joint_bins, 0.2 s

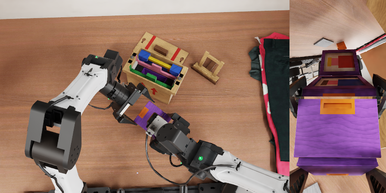R joints 54 69 28 -9 19 -7, 220 -32 102, 63 31 -71, 69 -65 33, 83. L joints -19 111 78 -68 49 -52, 263 28 129, -36 -69 -63, 68 -65 32, 90. Camera 24 31 896, 36 -1 -93, -4 -100 0

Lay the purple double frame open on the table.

128 128 128 128 128 128 117 128 128 128 128 128 128 255
